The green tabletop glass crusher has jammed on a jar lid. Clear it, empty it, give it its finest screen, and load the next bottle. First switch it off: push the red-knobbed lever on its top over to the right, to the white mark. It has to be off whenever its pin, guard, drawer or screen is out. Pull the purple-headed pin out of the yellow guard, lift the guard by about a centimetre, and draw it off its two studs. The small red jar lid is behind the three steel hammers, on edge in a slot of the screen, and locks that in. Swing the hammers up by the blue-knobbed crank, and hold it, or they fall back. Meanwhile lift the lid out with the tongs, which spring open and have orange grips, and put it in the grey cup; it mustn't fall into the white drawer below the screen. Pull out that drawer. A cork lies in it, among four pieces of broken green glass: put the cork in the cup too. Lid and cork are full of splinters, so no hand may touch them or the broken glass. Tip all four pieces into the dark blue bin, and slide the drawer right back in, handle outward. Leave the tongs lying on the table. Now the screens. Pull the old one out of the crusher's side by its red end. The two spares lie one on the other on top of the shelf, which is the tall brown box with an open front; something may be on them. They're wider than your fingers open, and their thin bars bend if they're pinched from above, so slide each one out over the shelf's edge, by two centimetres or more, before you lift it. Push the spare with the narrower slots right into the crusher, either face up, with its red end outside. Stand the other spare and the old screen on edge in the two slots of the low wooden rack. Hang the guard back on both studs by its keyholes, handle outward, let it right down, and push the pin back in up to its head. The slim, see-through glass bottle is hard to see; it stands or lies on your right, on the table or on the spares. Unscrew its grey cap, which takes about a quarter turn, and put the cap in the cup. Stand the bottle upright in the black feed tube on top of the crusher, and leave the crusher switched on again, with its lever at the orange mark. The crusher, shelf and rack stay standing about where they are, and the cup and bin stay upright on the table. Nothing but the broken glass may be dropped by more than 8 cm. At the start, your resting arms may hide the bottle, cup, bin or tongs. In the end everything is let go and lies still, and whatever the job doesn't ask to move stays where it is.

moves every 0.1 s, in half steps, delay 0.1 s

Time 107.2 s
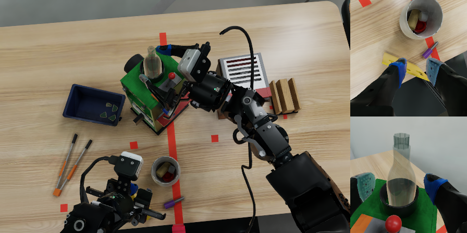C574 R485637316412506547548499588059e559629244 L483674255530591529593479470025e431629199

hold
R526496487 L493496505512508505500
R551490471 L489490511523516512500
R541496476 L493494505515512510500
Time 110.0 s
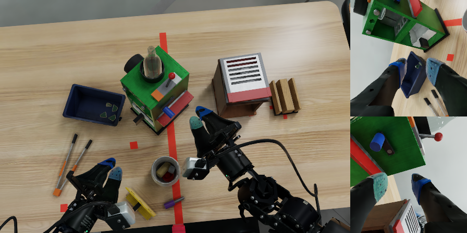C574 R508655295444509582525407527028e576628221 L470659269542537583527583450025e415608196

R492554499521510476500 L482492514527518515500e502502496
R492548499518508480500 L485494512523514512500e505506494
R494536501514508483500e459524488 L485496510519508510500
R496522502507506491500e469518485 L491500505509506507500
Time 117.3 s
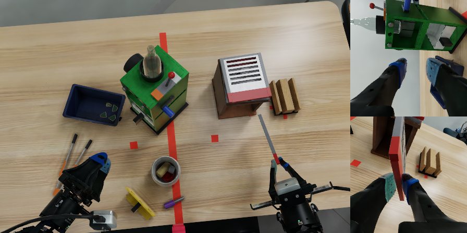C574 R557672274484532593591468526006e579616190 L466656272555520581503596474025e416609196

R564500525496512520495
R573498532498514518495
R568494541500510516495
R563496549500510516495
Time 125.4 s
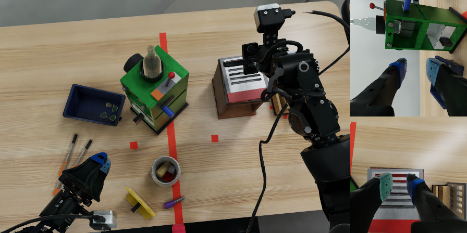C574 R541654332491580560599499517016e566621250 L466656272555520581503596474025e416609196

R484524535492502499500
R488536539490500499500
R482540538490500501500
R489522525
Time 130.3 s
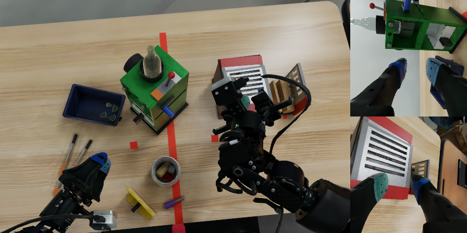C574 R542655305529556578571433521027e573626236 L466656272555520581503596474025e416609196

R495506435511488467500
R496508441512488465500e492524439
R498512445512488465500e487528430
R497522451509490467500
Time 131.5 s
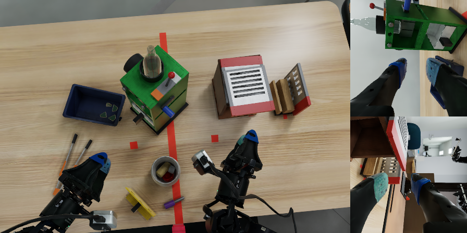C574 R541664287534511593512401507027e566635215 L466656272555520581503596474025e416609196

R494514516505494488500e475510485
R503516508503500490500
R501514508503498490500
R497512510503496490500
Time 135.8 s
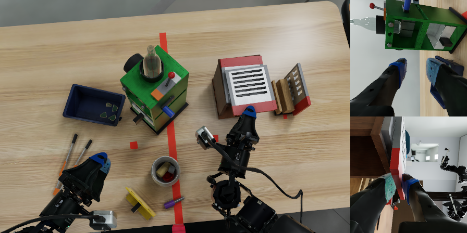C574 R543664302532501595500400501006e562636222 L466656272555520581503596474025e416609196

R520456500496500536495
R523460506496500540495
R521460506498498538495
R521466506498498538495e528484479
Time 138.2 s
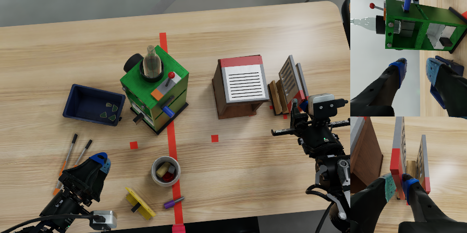C574 R571671308490548587599495514006e578626212 L466656272555520581503596474025e416609196

R499510506
R498514504502500504495
R498514502
R494514501
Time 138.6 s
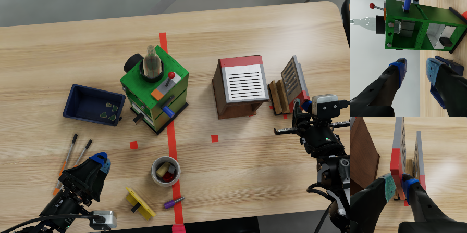C574 R573673309490547588599497512006e577627213 L466656272555520581503596474025e416609196

R494514503502498504495
R494512503
R496506504
R494500501
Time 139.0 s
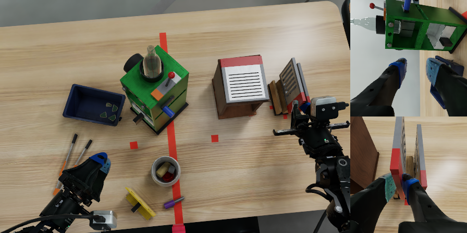C574 R573676309490547588599499512006e576628214 L466656272555520581503596474025e416609196

R494496503
R494498503
R494498503
R492498501
R494498501
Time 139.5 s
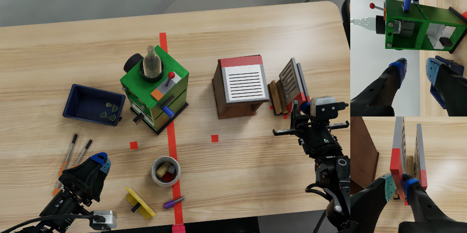C574 R573677309489547588599499513006e576628214 L466656272555520581503596474025e416609196

hold
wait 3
R496500500502498502495
R494502499506498505495
R496514500
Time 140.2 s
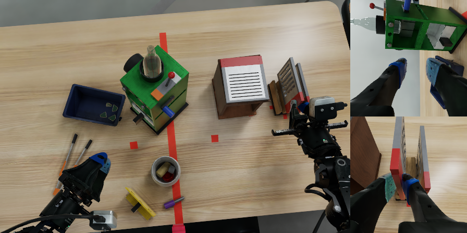C574 R571676309488545588599500514006e576629214 L466656272555520581503596474025e416609196

R500526498
R502528498
R502526498
R502522498
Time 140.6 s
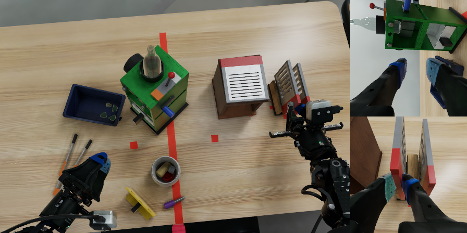C574 R571679309487544589599501514006e574630215 L466656272555520581503596474025e416609196

R502520500
R502516500
R502516500
R502516498
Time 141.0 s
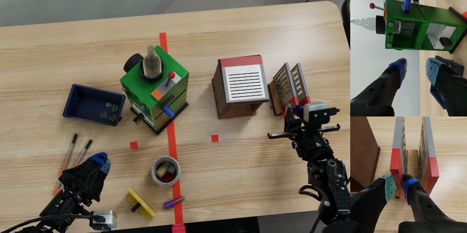C574 R571683309487544589599501514006e573631217 L466656272555520581503596474025e416609196

R502514500
R502510500500500500516
R500504500500500500516
R502502498498500500512
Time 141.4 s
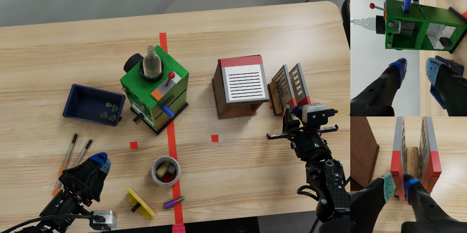C574 R571685309487543589599501514014e572631218 L466656272555520581503596474025e416609196

R501506494
R503506494
R502506496
R502506496
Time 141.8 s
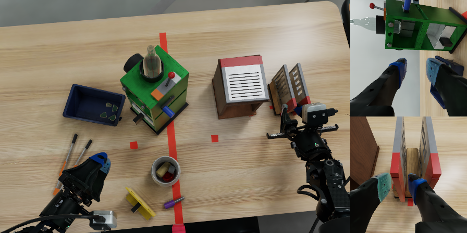C574 R571685310487543589599501514020e572631218 L466656272555520581503596474025e416609196

R502504496
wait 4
R503486474
R505470448
R506430458490502497500
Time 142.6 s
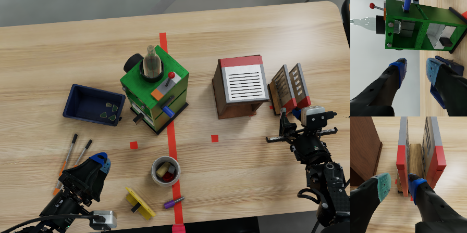C574 R570685306486545588599502515020e573630215 L466656272555520581503596474025e416609196

R502396482484502496500
R486368517484498496500
R477372528480498496500
R461386546478498496500
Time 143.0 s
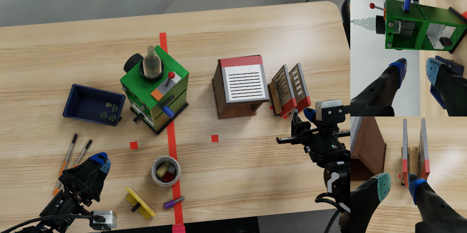C574 R571668302489559580599502513020e581623209 L466656272555520581503596474025e416609196

R451394563478500496500
R444426571482500496496
R445456569486498497500
R449478565484500498500
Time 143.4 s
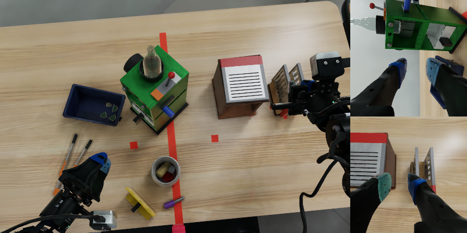C574 R562652312491571569599500512018e583621223 L466656272555520581503596474025e416609196

R469486543492500499500
R469494545494500499500
R467512551488502497500
R449512561488502501500
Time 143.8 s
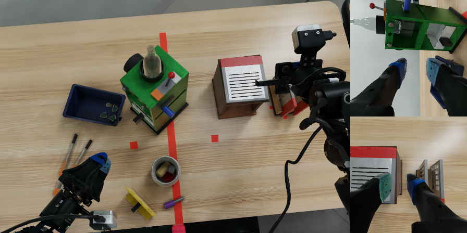C574 R557651320493577564599499512017e578622236 L466656272555520581503596474025e416609196

R470506541494502499500
R472512539494500499500
R469524547492502497500
R452528555490500499500
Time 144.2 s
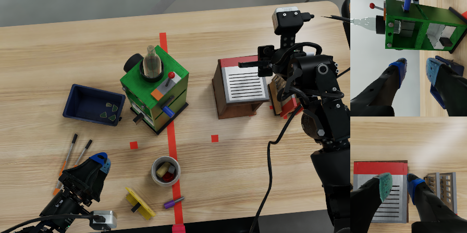C574 R550654328494581559599500511017e570622247 L466656272555520581503596474025e416609196

R470516537
R476520536496502500500
R478526542
R466530539496500500500
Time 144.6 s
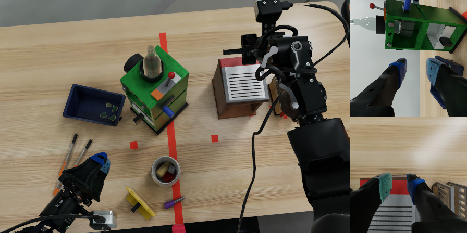C574 R543661337494584554599500510017e559619256 L466656272555520581503596474025e416609196

R481518526
R497518514
R501522508
R499526506
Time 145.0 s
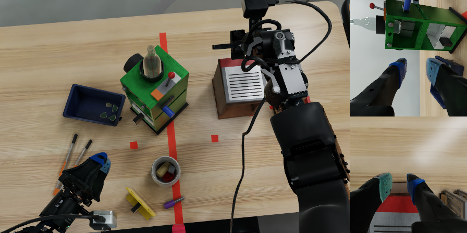C574 R539666341494585552599500510017e552616260 L466656272555520581503596474025e416609196

R497518506
R499512506
R500502500
R501496494
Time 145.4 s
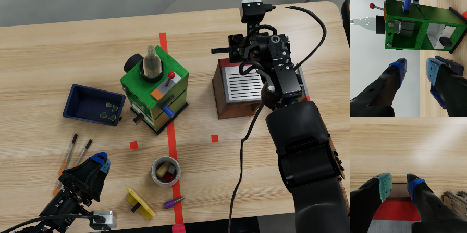C574 R539670342494585552599501510017e551616261 L466656272555520581503596474025e416609196

R499496488
R508500485
R505500492
hold
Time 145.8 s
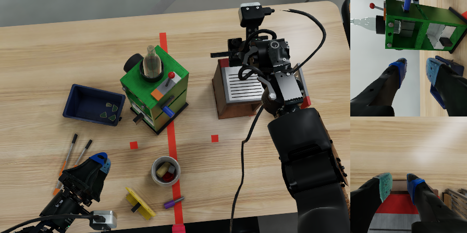C574 R539670339494585552599500511017e552618259 L466656272555520581503596474025e416609196

R502496502
R502496502
R502498502
hold
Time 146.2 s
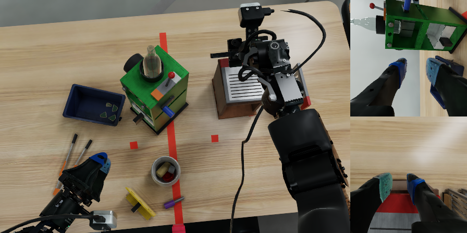C574 R538670339494585553599500511017e553619258 L466656272555520581503596474025e416609196

hold
R503500492
R502500484
R501502474
R499500470
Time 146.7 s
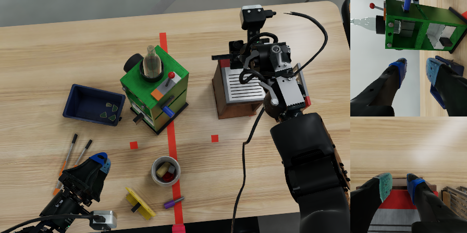C574 R539669337495585553599499511017e555620257 L466656272555520581503596474025e416609196

R502504464
R502506462
R500508460 Le507508489
R500508460 Le507508487
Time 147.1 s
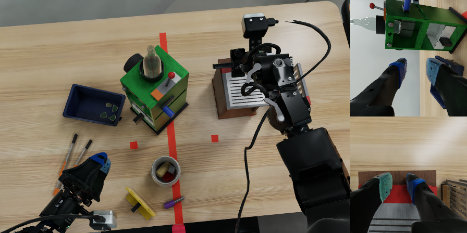C574 R540668332495584555599499511017e559624252 L466656272555520581503596474025e416609195

R499500472
R499490486
R499474488
R499460488
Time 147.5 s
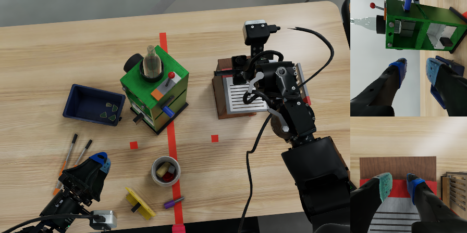C574 R540667328495585553599499511017e562625248 L466656272555520581503596474025e417610194

R502460478514494503500 L530498505502502502500
R506470462528490505500 L559496512506504503500
R508490463522492504500 L553490514506504499500e527540493
R504494466516490504500 L553490514506504497500e528540497
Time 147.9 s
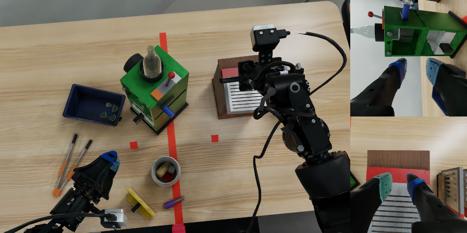C574 R542661323492579560599499514017e568626242 L472657273556520580501597475025e420614194

R503486472519488506500 L561492516508504501500
R510486465522486504500 L577490518508504499500
R505492472514490503500 L555492514506504499500
R503492474514488503500 L553494514506504499507
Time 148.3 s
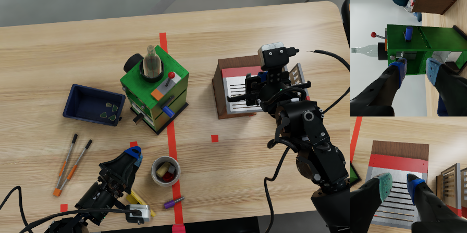C574 R543659317485571569598500521017e574627232 L484656276558517580500598479025e426622194

R501486474518484504500 L561498516506504503507
R507490467518484502500 L576498520506504499500
R505492474512488501500 L553498516
R504494476512488501513 L551502515504504500500
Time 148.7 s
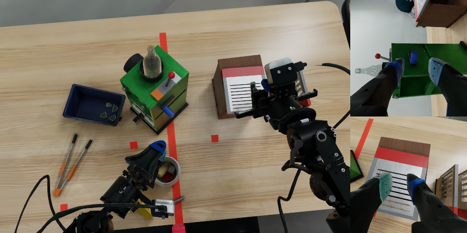C574 R544657312477562575595499530017e579625223 L496655278560514579499599484031e433629198

R502488476516484500513 L558506518506504503500
R505490470516482500508 L574504522506504501500
R502494476510486499500 L552504518
R504496478510488499500 L550506517504504502500
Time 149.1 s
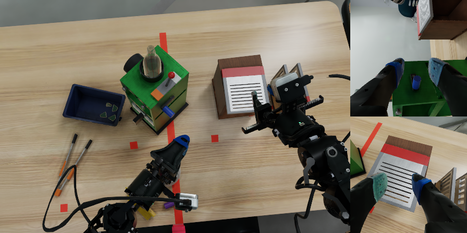C574 R545655307470555578592495539029e583622217 L508656281562511577498599487031e441635202

R502490478514484497500 L558510522506504503500
R507492475515482495500 L572508524506506501500
R504494480510486497500 L550506517e526510541
R504494478513484495500 L546516519504502500500e525506545
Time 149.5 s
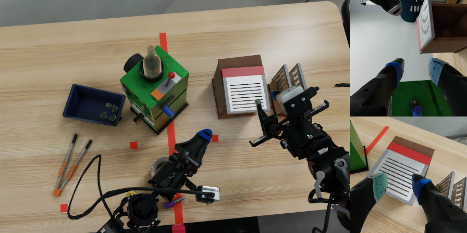C574 R546653304463549579588490547029e586618213 L518657285564510576496599490031e448639207

R505490474517480492500 L554528522506504503500
R507494475515480492500 L556528520
R507494473517478492500 L536542518
R509492469521474488500 L522560518e533496548
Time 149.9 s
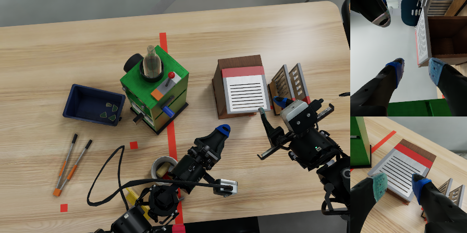C574 R546651299455542579581482556029e589613210 L528661288566508575496600493031e455640215

R513496467522474484500 L511548511e514494542
R513496467524474484500 L503520506
R511496469524474484500
R511496469522474484500
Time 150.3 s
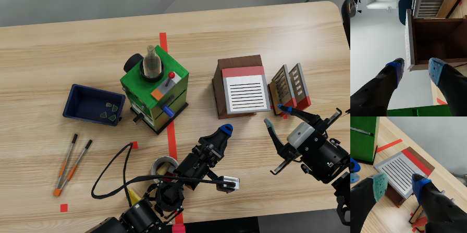C574 R547648293442532575565461566029e591607207 L531669290566509575495600493031e459639221

R511494471524476484500
R513494473526476483500 Le492496515
R513496473524478482500 Le492496515
R513494475526478483500
